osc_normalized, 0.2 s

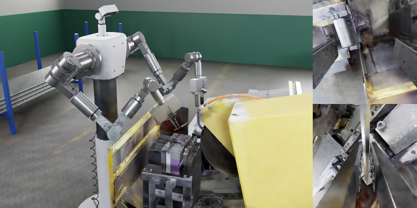R 471 -29 108, 45 26 -86, -59 -63 -50, 8. L 513 345 123, 12 -12 -99, -23 -97 9, 69. Camera 958 -1669 868, -33 88 -34, 94 35 0

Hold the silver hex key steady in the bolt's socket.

[-0.007, -0.020, 0.087, -0.172, -0.254, 0.265, 1.00, 0.042, -0.160, 0.026, -0.050, -0.066, -0.085, -0.27]
